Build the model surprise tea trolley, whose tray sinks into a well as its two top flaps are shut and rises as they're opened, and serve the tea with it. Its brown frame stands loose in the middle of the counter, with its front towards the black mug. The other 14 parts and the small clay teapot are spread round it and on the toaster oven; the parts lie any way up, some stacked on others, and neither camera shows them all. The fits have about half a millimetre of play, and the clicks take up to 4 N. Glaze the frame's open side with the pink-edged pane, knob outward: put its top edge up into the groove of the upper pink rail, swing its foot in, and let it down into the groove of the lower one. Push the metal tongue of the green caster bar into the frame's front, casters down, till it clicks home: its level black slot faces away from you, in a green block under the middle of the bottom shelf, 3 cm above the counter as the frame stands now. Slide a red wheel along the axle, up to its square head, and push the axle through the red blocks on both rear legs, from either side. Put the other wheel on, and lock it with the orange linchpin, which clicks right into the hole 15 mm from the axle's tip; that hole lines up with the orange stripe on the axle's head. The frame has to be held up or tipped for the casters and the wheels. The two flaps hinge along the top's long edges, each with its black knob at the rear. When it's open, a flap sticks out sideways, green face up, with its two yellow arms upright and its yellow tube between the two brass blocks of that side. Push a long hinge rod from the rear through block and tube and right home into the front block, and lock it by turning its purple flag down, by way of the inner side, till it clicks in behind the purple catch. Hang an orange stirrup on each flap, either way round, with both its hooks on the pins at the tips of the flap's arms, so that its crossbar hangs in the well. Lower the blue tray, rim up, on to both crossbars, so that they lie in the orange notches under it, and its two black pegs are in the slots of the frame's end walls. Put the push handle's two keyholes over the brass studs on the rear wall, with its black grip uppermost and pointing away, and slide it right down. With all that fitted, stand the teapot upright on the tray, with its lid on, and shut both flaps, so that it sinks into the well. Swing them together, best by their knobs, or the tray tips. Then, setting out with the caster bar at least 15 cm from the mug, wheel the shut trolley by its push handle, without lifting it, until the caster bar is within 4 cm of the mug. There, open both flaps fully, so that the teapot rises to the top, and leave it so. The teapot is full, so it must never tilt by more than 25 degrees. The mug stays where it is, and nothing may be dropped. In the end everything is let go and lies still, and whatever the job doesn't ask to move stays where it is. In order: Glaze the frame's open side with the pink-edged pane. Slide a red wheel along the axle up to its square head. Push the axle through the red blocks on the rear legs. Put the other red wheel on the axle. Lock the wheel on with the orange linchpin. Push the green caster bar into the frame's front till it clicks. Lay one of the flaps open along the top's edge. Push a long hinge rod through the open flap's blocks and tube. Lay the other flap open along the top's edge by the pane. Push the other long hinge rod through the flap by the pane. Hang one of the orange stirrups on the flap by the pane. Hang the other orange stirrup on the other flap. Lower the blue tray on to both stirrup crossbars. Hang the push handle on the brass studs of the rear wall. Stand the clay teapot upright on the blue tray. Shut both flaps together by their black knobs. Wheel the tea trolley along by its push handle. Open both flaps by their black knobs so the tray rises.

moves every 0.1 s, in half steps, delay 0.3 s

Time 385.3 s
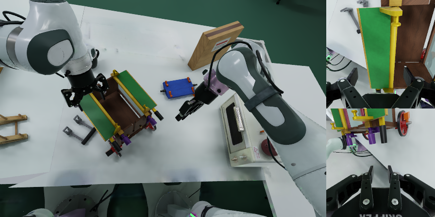C563 R549650306456581462570557542035e597581215 L462652314514596475578505563085e412580219

R590488495502506476500 L501502494
R568486489500504482500 L499504494
R570486490502504482500 L499504496
R576488491503504480500
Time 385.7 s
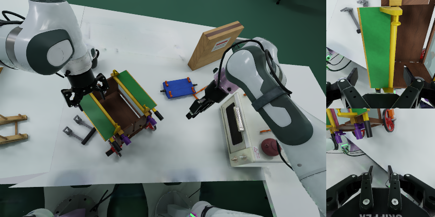C563 R560649309461586466576551541035e598581214 L462652313514596475578505563085e412580218

R590488495503504478500
R568488489502502482500
R570488492504502482500
R576490493505502481500
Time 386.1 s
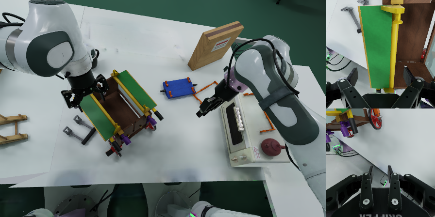C563 R571649311466589469581544539035e598581214 L462652313514596475578505563085e412580218

R587490498505504479500
R567490495504502484500
R568490498506502485500
R576492502506502483500
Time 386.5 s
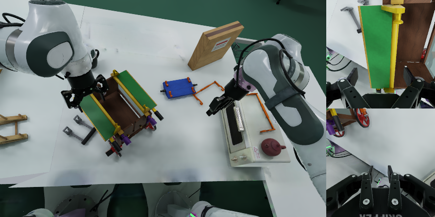C563 R581649313471591472584538538035e599581214 L462652313514596475578505563085e412580218

R587494506509504480500
R567494504508502483500
R567494504508502483500
R572494507509504481500
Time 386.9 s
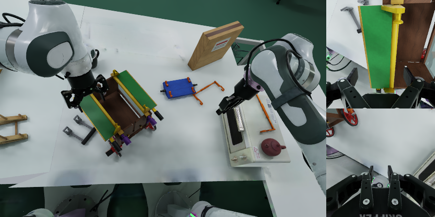C563 R592648315476594475588532536035e600581214 L462652313514596475578505563085e412580218

R586494510509504480500
R565494505506502485500
R567494506506502485500
R574496509508504483500
